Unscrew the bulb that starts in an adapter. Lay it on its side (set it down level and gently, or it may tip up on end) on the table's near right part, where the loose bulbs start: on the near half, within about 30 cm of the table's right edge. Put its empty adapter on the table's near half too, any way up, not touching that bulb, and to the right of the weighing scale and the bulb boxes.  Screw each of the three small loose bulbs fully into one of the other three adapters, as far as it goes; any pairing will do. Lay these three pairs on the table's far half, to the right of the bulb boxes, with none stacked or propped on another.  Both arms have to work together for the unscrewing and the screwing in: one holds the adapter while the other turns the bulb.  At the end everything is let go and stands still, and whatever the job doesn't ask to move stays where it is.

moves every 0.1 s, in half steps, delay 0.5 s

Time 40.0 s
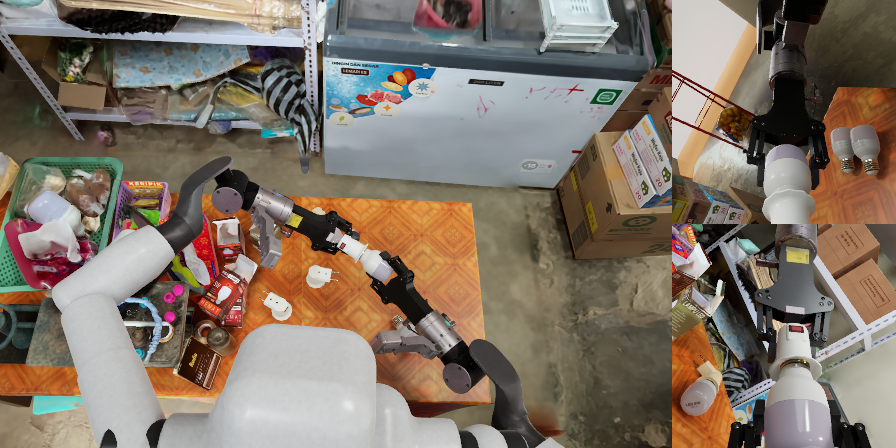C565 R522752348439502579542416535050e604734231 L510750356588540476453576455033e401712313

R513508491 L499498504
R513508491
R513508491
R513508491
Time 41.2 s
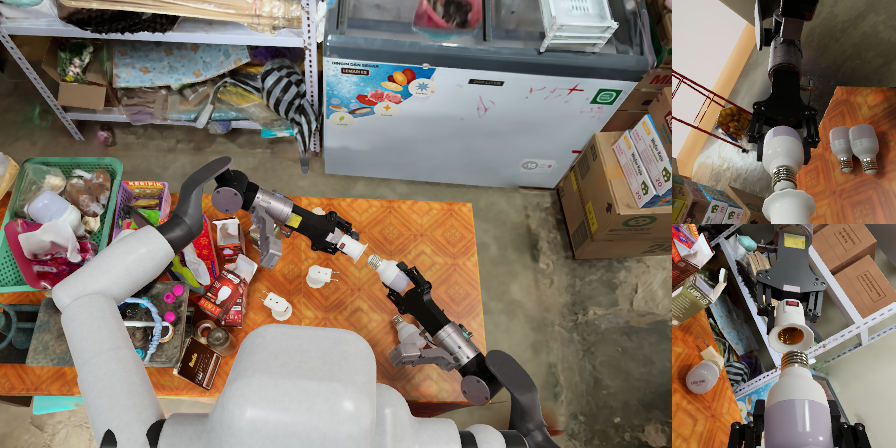C565 R530754343439502579542416534050e608726226 L510751357588540476453576455033e401712313

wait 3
R502514486490506505490 L489516495507500512490
R504528472479514513490 L477532487516500524490
R502534465474516517490 L473534479519500529490
R503536463474514517490 L475534480517500528490
R501536463476514516490 L475536480517502528490
R501536463476516516490 L473538479518502530490
R503534463474516517490 L473536479518502530490
R503534463474514517490 L473534477517502528490e488500490
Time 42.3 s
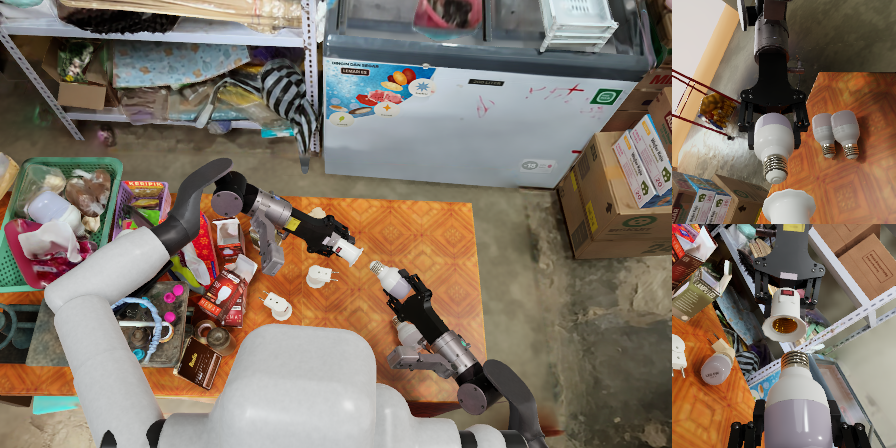C565 R531758340444506583549422539050e606725222 L507755356583552480445573460033e398710312

R498536466476514516490 L476536476517502528490e492504493
R495536467476516516490 L480536475517500528490
R488534471476516518490 L488538471517502528490
R482534476476514518490 L493536467517502528490
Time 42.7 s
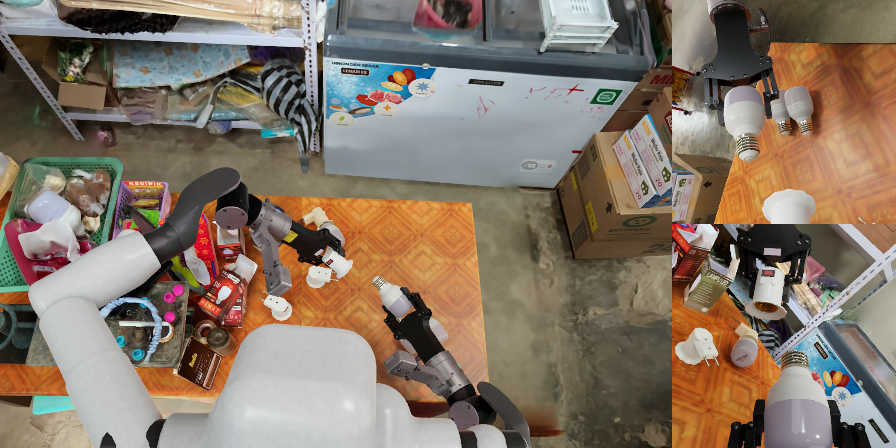C565 R532766333452515586561436545050e603722215 L501762353570571489430564469033e394707310

R477532479476514518490 L499536462516502530490
R477532480476516516490 L499536460516504530490
R476530482476516516490 L501536461517504528490
R476528482476516518490 L499536460517502528490
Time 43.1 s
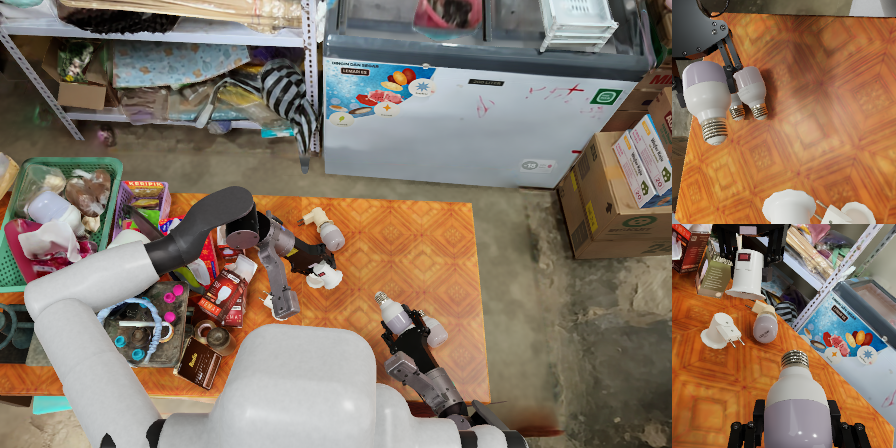C565 R532773326460526588573451548050e599721209 L496770349553585500418551476033e393706309

R476528482478514518490 L499536460516504530490
R476530482478514518490 L501536461516504530490e561478539
R481544488478514516490 L502546465514504529490e573476541
R484552491479514515490 L497552476516504530490
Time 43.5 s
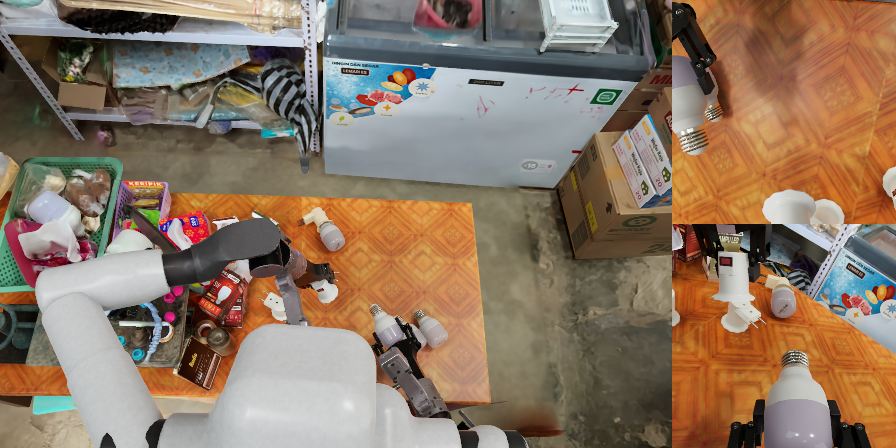C565 R529781322466538586583469546050e592723205 L494777344533594512408535481033e397705312

R491536495487508509490 L498536485509502517490
R494528500494504507490 L502534488505502510490
R498532501494504507490 L497538497505500510490e547478518
R498530501494504505490 L498540493503502511490e552470520
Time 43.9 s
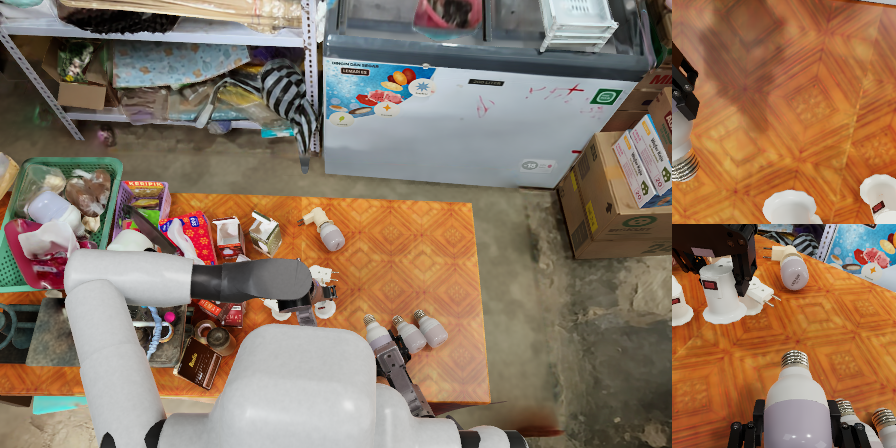C565 R525787318470547583590485542050e586726202 L494784338516596522403520483033e405704318

R497524503495504503490 L496526505507502511490
R497520503495504503490 L498522499504502507490
R497514503 L497518497503502505490e531482507
R498510501 L497516497e531476509
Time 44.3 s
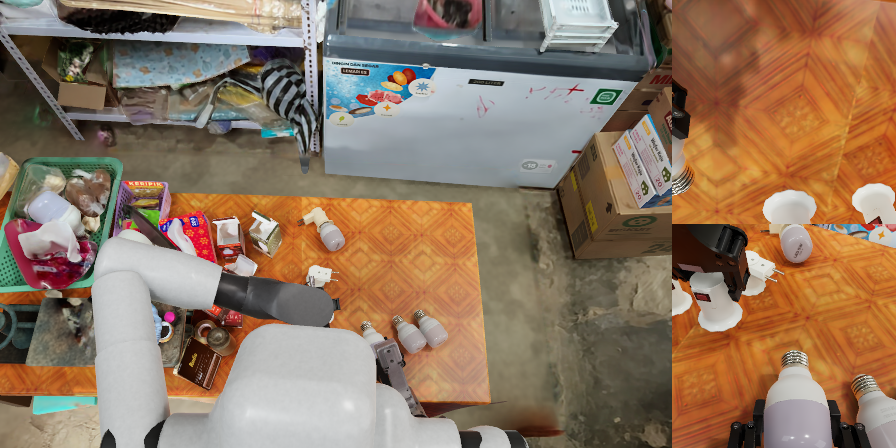C565 R523796316472554579593496536050e581730201 L494792335502595530401507485033e417704323

R498510501 L497512503
R498510501499500504490 L498512501
R498510501 L500514500501500504490
R499510502 L501514498e524492503
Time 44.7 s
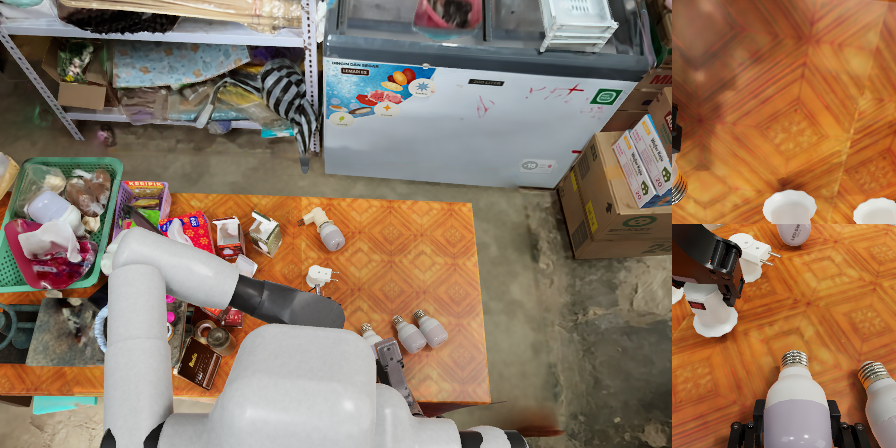C565 R523801317473557578594498534050e578732202 L493798335497594533401502486033e424701325

R499508504 L499512498e520486504
R499504504 L497506503
hold
hold
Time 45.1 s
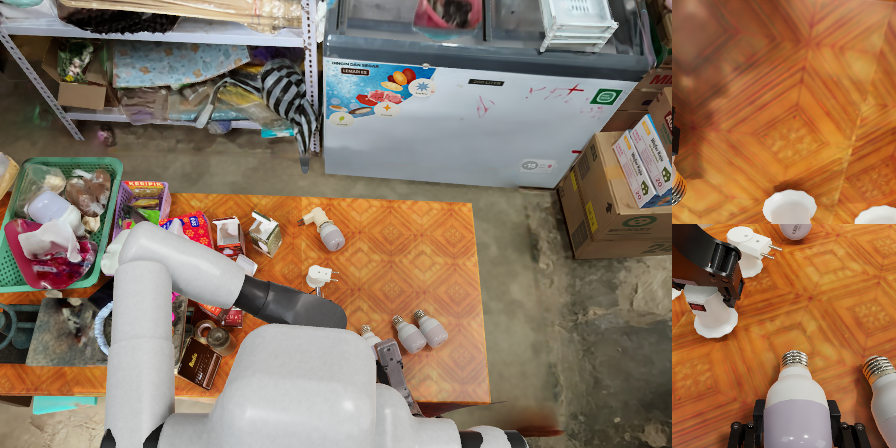C565 R523803316472557577594500534050e578733202 L493800335496594534401501486033e428698326

hold
R498502499500500500517 L499502498500500500522
R498502499500500500517 L498500499500500500522
R498502499500500500514 L499500498500502500518
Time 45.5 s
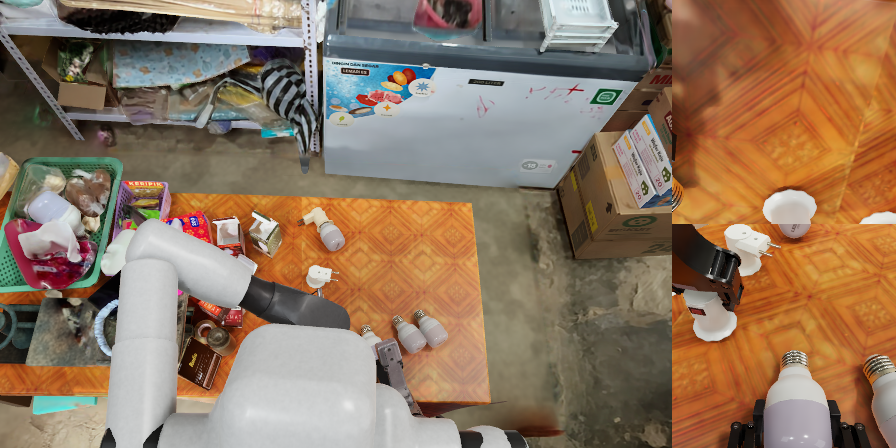C565 R523804317472557578594500534050e578734202 L493802335495594534401500486033e431697326

hold
hold
hold
hold
